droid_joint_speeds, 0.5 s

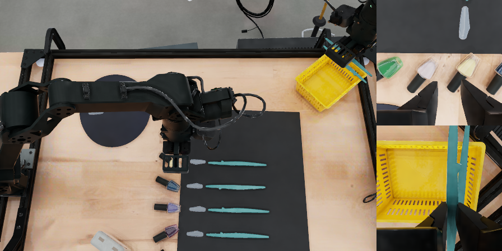R joints -69 101 80 -70 0 -21, 292 -352 122, -3 -2 -100, 66 -75 -1, 6. L joints 13 123 101 -69 0 14, 83 63 80, -2 2 -100, -100 3 2, 18. Camera -192 23 887, 37 2 -93, 1 -100 -2

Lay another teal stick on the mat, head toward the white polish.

[0.00, 0.00, 0.03, -0.03, 0.00, 0.00, 0.98, 0.04, -0.04, -0.05, 0.01, 0.00, 0.03, 0.78]
